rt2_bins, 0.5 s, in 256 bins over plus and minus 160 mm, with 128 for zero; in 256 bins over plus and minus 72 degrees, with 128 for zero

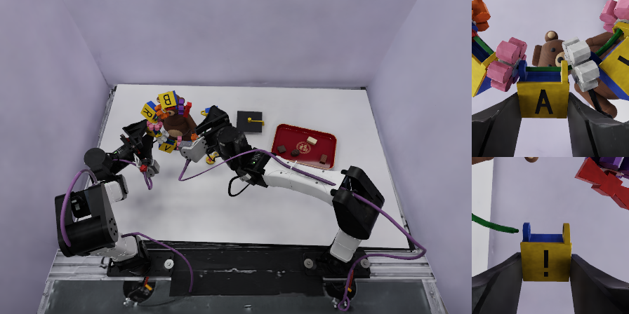R 372 74 280, 82 54 -19, 14 13 98, 43. L 370 280 223, 67 -74 7, -11 -19 -97, 43. Camera -172 12 949, 52 0 -86, -1 -100 0

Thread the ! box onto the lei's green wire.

0 128 128 121 133 129 127 139 128 128 128 128 128 128 255
